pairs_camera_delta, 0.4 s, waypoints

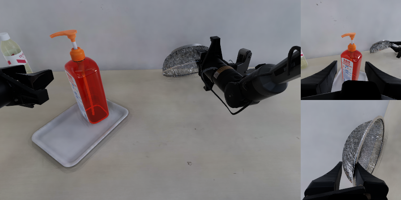R 162 -139 596, -20 -58 79, 3 81 59, 28. L -232 -53 370, 27 -48 83, 96 16 -22, 61. Camera 457, -2 -75 -66

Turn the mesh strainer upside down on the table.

R: position x=+10 y=+58 z=+0 rotation rx=-11.0 ry=+1.9 rz=-1.8 grip=+34 | L: rotation rx=+0.0 ry=+0.1 rz=+0.1 grip=+2
